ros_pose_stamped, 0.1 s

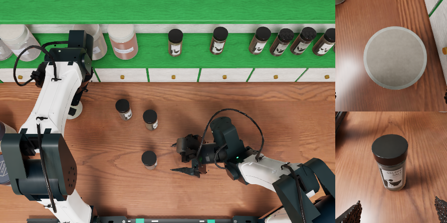R 199 13 79, 1 89 -45, 100 -1 -1, 71. L 374 328 154, 10 49 -87, 97 -24 -3, 102. Camera 31 32 906, 36 0 -93, 0 -100 0
right_pose: {position: {x: 0.1988, y: 0.0126, z: 0.0790}, orientation: {x: -0.606, y: -0.597, z: -0.373, w: 0.372}}
right_gripper: {position: 0.0708}
left_pose: {position: {x: 0.3738, y: 0.3285, z: 0.1538}, orientation: {x: -0.763, y: -0.594, z: -0.193, w: 0.168}}
left_gripper: {position: 0.1021}

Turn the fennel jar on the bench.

right_pose: {position: {x: 0.1991, y: 0.0142, z: 0.0791}, orientation: {x: -0.605, y: -0.597, z: -0.374, w: 0.371}}
right_gripper: {position: 0.0719}
left_pose: {position: {x: 0.3732, y: 0.3285, z: 0.1545}, orientation: {x: -0.772, y: -0.582, z: -0.196, w: 0.165}}
left_gripper: {position: 0.1026}
